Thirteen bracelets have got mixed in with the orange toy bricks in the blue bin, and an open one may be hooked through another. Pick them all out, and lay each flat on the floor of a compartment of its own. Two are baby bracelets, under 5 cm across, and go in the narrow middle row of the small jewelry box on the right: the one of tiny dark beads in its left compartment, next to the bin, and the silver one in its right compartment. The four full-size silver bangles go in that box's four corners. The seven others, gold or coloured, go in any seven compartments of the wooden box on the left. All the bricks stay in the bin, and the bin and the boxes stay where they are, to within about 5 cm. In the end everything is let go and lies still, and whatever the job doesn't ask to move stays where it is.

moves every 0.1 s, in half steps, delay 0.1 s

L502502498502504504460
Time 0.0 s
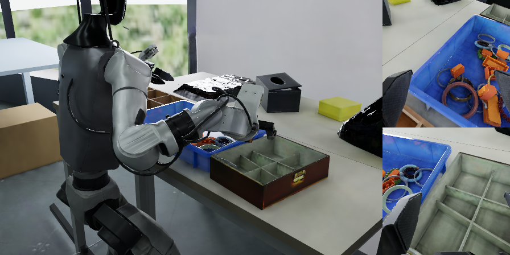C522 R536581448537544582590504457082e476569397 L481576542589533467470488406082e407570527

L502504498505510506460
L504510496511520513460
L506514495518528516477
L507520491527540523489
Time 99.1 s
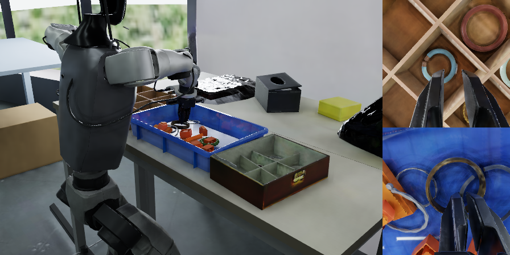C522 R491608529490598514583500556005e490547481 L447592566544590497492501400016e400539531

R492434499
R492430499
R494436497
R496454496
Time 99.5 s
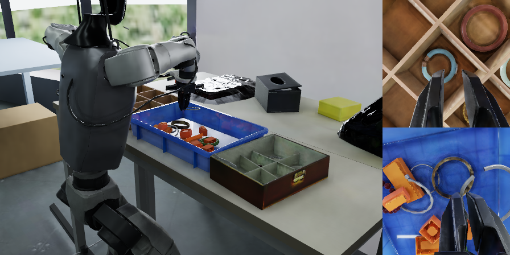C522 R491595529490599514583500556005e492539480 L447592566544590497492501400016e400539531

R496468498
R496486498
R500494500
hold
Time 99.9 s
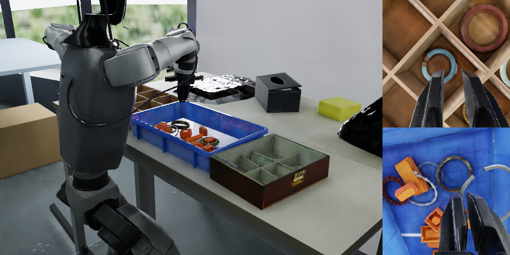C522 R491591528490599513583501556005e492536480 L447592566544590497492501400016e400539531

hold
hold
hold
R503500490 L507500487498502500529
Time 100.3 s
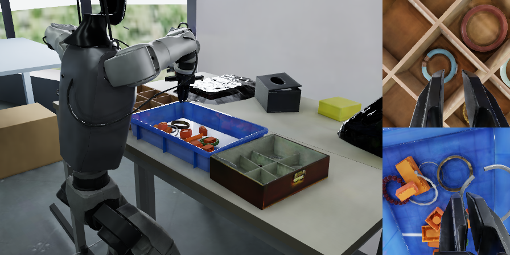C522 R491591528489599513583501556005e493536480 L447592566544590497492501400016e400539531

R508500479 L513500474494506501529
R515502450498498502496 L532498440488512501516
R517504428499498506496 L547496417484518502500
R525504397499496508496 L562498385478526504500
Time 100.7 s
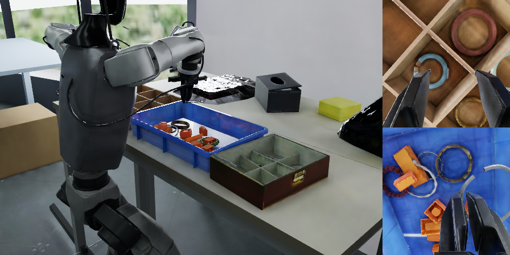C522 R496590521489598514584501554005e501534472 L451591558542590490486496401044e401539532

R521502379499494510496 L569498368477530506500
R524500365499492510496 L567502356473534513500
R525500361499490512496 L559504357476532517500
R527500360501490512496 L549506374480528518500
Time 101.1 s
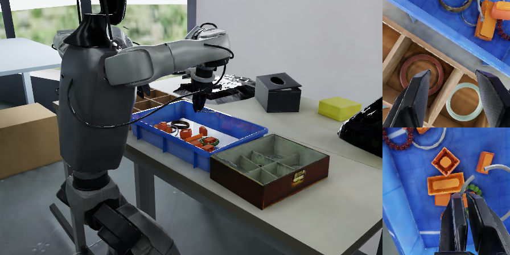C522 R504590500485598514585506553005e513533454 L464589538538588471469483406044e407544535

R527502360499488512496 L537508394484524518500
R532504362501488510496e483504355 L524506421485518514500
R534506362499488510496e464506365 L516506444491512511500
R538502367501488508496 L507504473497506506500
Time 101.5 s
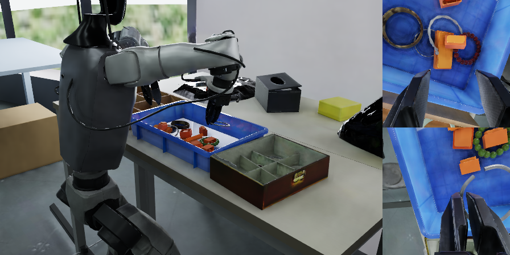C522 R511590473477596514584513552005e513532427 L472590521527587458458471414044e419550538

R541496377503488506496 L503500486
R533502390501490508496 L500500496
R528502407501490508496 L502498496
R519502436501492506496 L501498494e500482502
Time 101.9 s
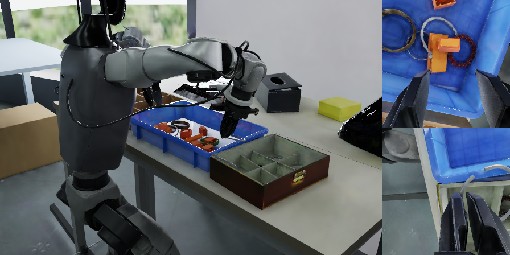C522 R518589452473595514582515555005e504531410 L472590519525587457458470414044e422551538

R513502452498496504496 L501498494e498480502
R503504476 L503498490
R501504486 L503502490
R497504494 L503500494
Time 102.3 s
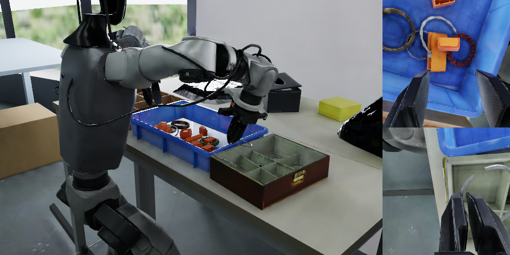C522 R521589445471595514581516556005e502531408 L472590519524587457458470414044e421549539

R497504494 L503498494
R497504494 L503498494
R497506494 L503498494
R496506496 L504498496
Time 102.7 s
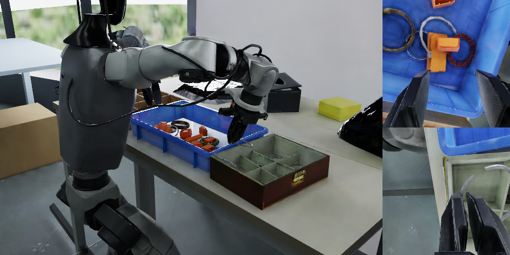C522 R521589445471595514581516557005e502531408 L472590519524587457458470414044e421549539

R496504496 L504498496
R496504496 L504498496
R496504496 L504498496
R496504496 L504498496
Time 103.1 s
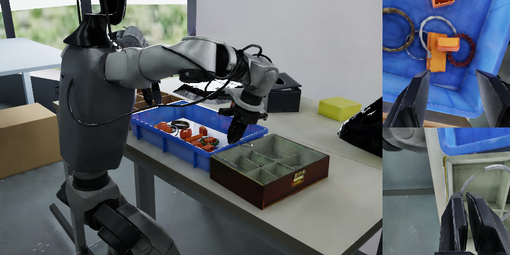C522 R521589444471595514581517557005e502531408 L472590519524587457458470415044e421549539

R498504496 L504498496
R498504496 L504498496
R498504496 L502498496
R498504496 L502498496
R498504496 L504498496
R498502498 L504498496
L504498496
L502498496
L502498496
L502498496
L502498496
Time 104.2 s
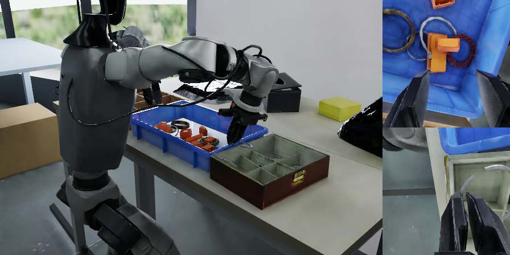C522 R521589444470594514581517556005e502531408 L472590519524587457458470415044e421549539

L502498496
L502498496
L502498496
R500506498 L505506493
R500512498 L509512491502502498500
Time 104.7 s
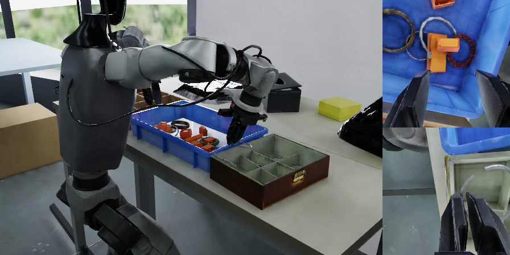C522 R521589444470594513581518556005e502531408 L472590519524587458458470415044e422550539

R500526500 L512528483506502495500
R500538500 L516540478508502495500
R502550500 L517546472506502495500
R502556498 L521550474506502495500e518524496
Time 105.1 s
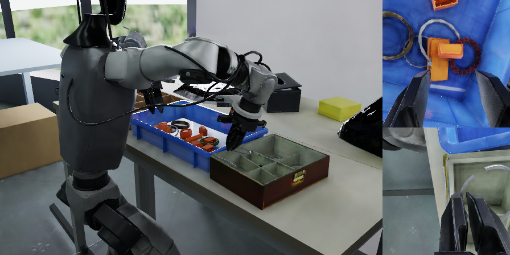C522 R520595444470594513581518556005e503532409 L475597516526588460457474414044e424553538

R502558500 L518544478e514514497
R502556500 L514538478
R502546500 L510524481
R502538498 L504516485
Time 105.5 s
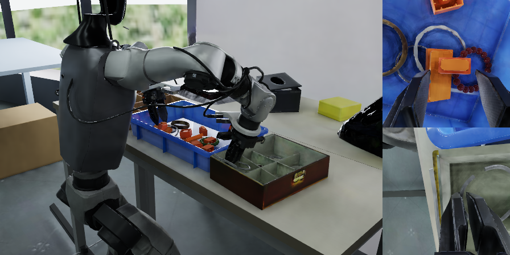C522 R520604444470594513580518557005e506534411 L477603513527588462457476413044e425556537

R502526498 L503508492
R502518498 L503504494
R502510498 L501502494500502500460
R500506498 L501500494500502500460
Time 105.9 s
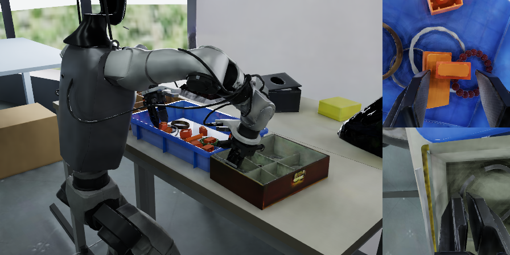C522 R521608444470594513581518556005e507536412 L477605512527588462457475413038e426558537

L501500494500502500469
L501500494500502500469
L501500494500502500469
R498502498500498500514 L501500494
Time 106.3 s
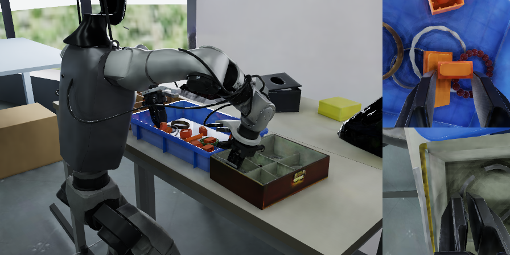C522 R521608444470594514581517556005e507536412 L477605513527589462457476413032e426558537

R498502500500498500507 L501500494
L501498494
L501500494e500492502
L501500494
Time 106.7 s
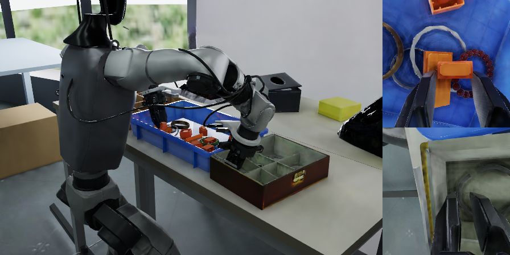C522 R521609444470595513580517557012e507536412 L477605513527589462457476413032e426558537

L501500492
L501500492
L499500494
L499498494
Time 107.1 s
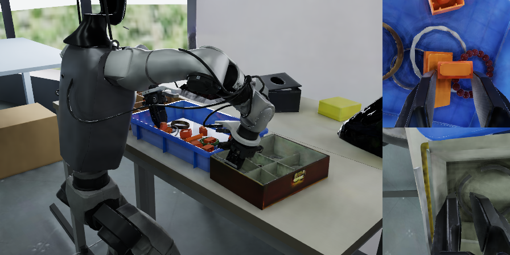C522 R520609444470594513580518557012e507536412 L477605513527589462457476413032e426557537

R502494500 L499492494
R502490500 L499486494
R502470500 L501472494
R504452498 L501458494
R504432500 L499452494
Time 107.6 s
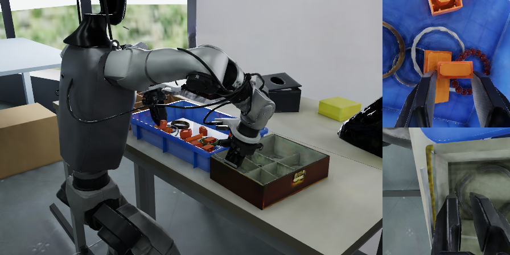C522 R521606444470594513580518557012e506535411 L477602513527589462457476413032e426555538

R502424500 L499452492
R500434500 L499462490e503464506
R498450500 L499472492e498464504
R498474502 L497488490
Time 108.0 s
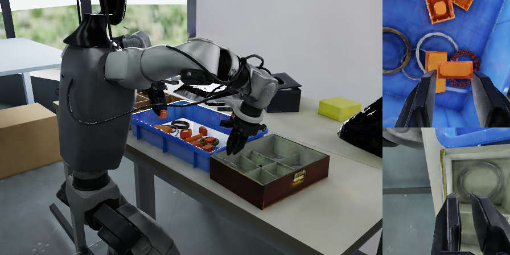C522 R521594443471595512580517557012e503532409 L477594513527589463457477413031e427551539

R500486502 L497500488
R500494502 L499500492
R500494502 L501498494
R500494504 L501498494
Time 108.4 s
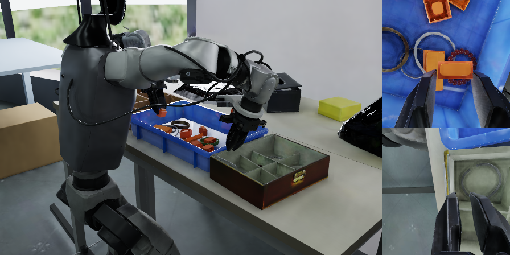C522 R521592443470595512580518557012e503531408 L477594513526589462457476413031e427548539

R502496504 L501498494
R502496504 L501498494
R502496504 L501498494
R502496504 L501498494
R502496504 L501498494
R500496504 L502500496
R500496504 L502500496
R500496502
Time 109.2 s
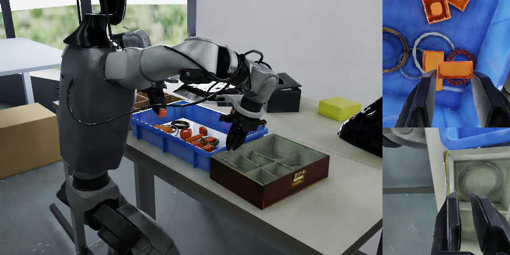C522 R521592443470595512580518557012e503531408 L477594512526589462457476413031e427548539

hold
L502498498
L502498496
hold
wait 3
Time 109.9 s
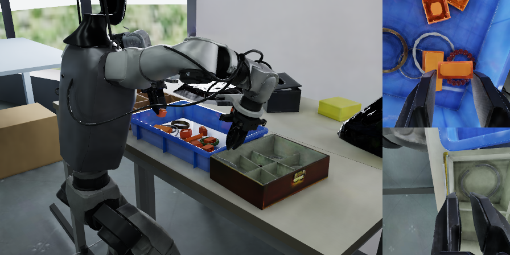C522 R521592443470595513580518557012e503531408 L477594512526589462457476413031e427548539

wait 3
L505500493502508498490
L510500485504514498490
L521502470510530495490
L528504459513540493490
L538506442521558490490
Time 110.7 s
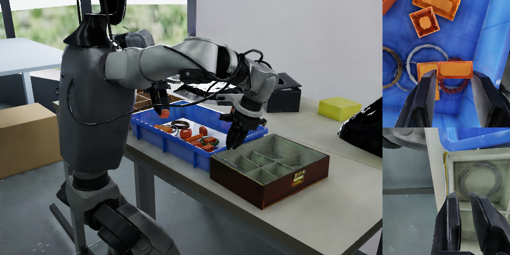C522 R521592443470595513580517557012e503531408 L480593507523589460445478419031e433548538

L547506429523568490490e592476472
L550512424527572487490
L549518430525570489490
L543530447521558490490
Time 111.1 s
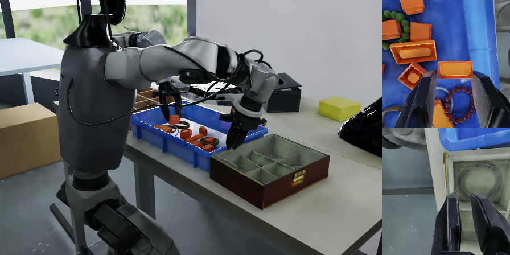C522 R521592443470595513580517557012e503531408 L488593492513592463415492449031e448545533

L540536460519548490490
L528548477513530493490
L521552490510520495490
L512548503506508495490
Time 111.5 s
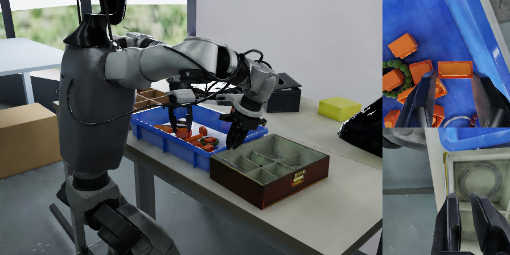C522 R521592443470595513580517557012e503531408 L494599484508594468403499474031e458545526

L506544503
L504528504
L506518503
L504508504502500498514
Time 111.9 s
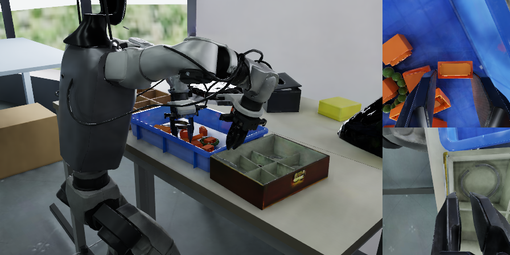C522 R521592443470595513580517557012e503531408 L494606484507595469403500476031e459548525

L504506502502500498511
L504504502502502498508
L502504502
L502502504
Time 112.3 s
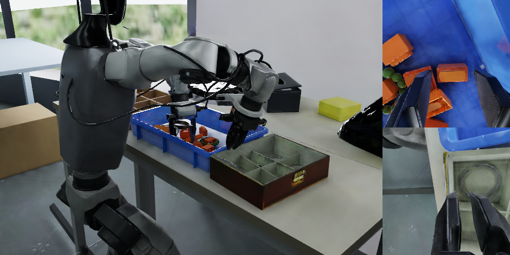C522 R521592443470595513580517557012e503531408 L495606484508595469403500476041e459549524

hold
hold
hold
L502496504
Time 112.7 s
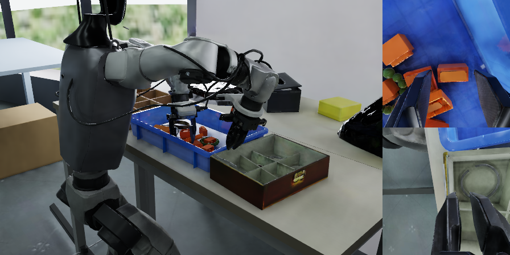C522 R521592443470595513580517557012e503531408 L495606484508595469403500477041e459548524

L500490504
L500474504
L500458504
L492446505502510502500
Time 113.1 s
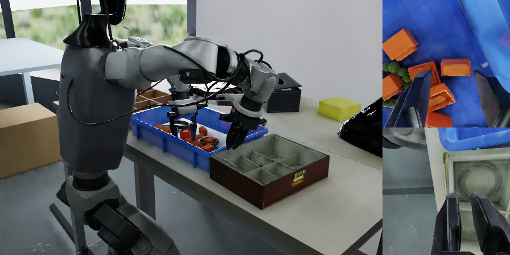C522 R521592443470595513580517557012e503531408 L495604485509595470403502476041e458547525

L483442508504518504500
L474448517508536503485
L464458522512548503485
L455476533522566500492
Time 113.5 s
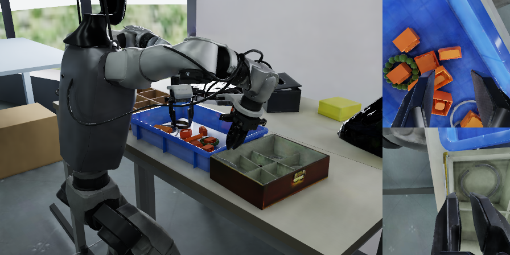C522 R521592443470595513580517557012e503531408 L492594488504596473401501489031e457539527

L450490539526576499500
L446502544528582499500
L449506546528582497500
L454504539524572495500e470494519
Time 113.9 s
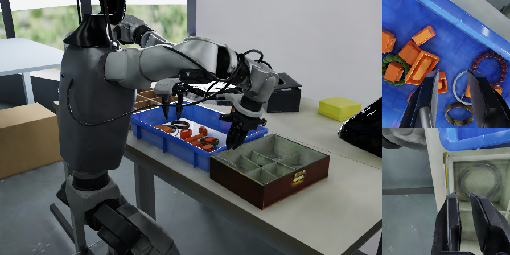C522 R521592443470595513580517557012e503531408 L483592496495599489408500538027e451532530

L461504534519562494500e472498517
L474504523514544495500
L482502516510532497500
L491502507506516499500
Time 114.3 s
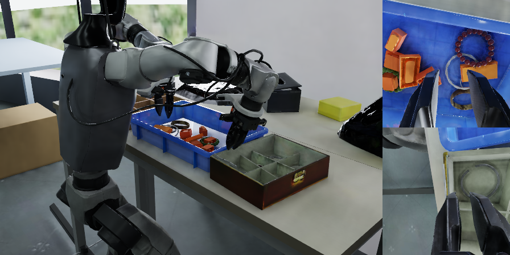C522 R521592443470595513580517557012e503531408 L478592500497600498421499562027e447531532

L496500504504506500500
hold
hold
hold
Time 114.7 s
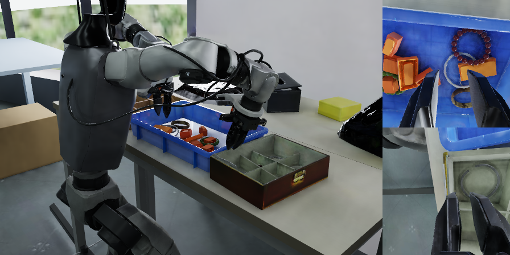C522 R521592443470595513580517557012e503531408 L478592501497600500425498566027e447531532

hold
L498512502
L496522502500502500500
L494546501
L494564499
L496570500498500500500
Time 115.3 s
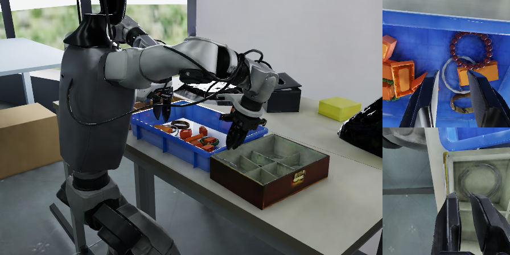C522 R521592443470595513580517557012e503531408 L477597501497600500425497567027e447534533

L498568504
L501556506
L500546504
L502530502
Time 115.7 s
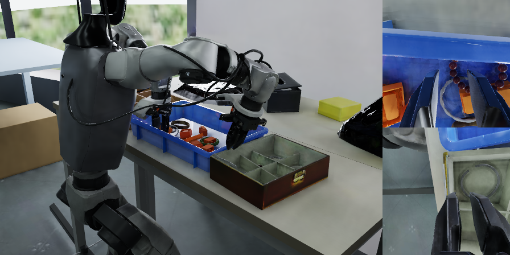C522 R521592443470595513580517557012e503531408 L476608501496600499426498567027e449540532

L500522502
L500512502
L498506500
L498504498498500500473
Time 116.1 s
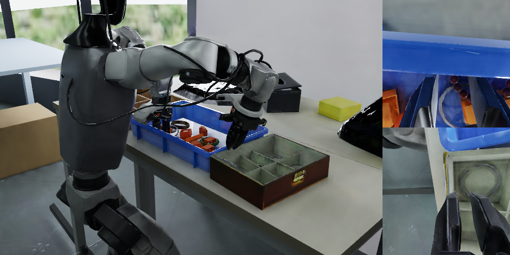C522 R521592443470595513580517557012e503531408 L476611501497600500426498567027e450542532

L498504498498500500473
L498504498498500500487
L498504498500500502491
L498504498500500502491
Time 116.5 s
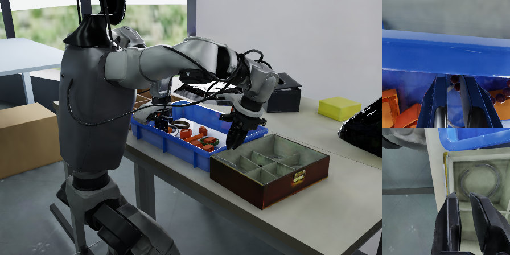C522 R521592443470595513580517557012e503531408 L476611501497600500426498567010e450542532

L498504498498500502491
L498502498
hold
L498498498
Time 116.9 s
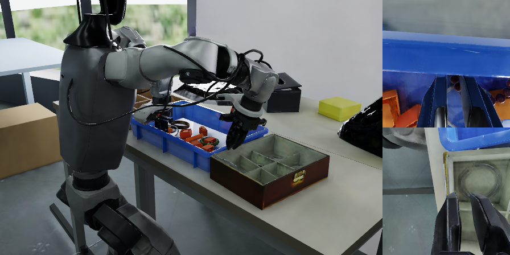C522 R521592443470595513580517557012e503531408 L476611501497600500426497568010e450542532

L498494498
L498478498
L500462498
L495442494
